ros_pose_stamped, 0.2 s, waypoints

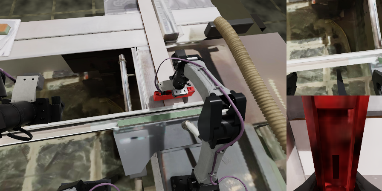R 412 -201 38, -1 -1 -100, 100 9 -2, 29. L 271 277 278, 49 1 -87, 1 -100 -1, 89. Camera 94 5 708, 42 -6 -90, -7 -100 3
right_pose: {position: {x: 0.4117, y: -0.2013, z: 0.0378}, orientation: {x: -0.674, y: -0.739, z: 0.010, w: 0.001}}
right_gripper: {position: 0.0289}
left_pose: {position: {x: 0.2712, y: 0.2768, z: 0.2782}, orientation: {x: -0.968, y: -0.003, z: -0.251, w: 0.005}}
left_gripper: {position: 0.0889}

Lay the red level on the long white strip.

right_pose: {position: {x: 0.4141, y: -0.2025, z: 0.0289}, orientation: {x: -0.670, y: -0.742, z: 0.005, w: 0.001}}
right_gripper: {position: 0.0233}
left_pose: {position: {x: 0.2711, y: 0.2768, z: 0.2781}, orientation: {x: -0.968, y: -0.002, z: -0.251, w: 0.006}}
left_gripper: {position: 0.0892}
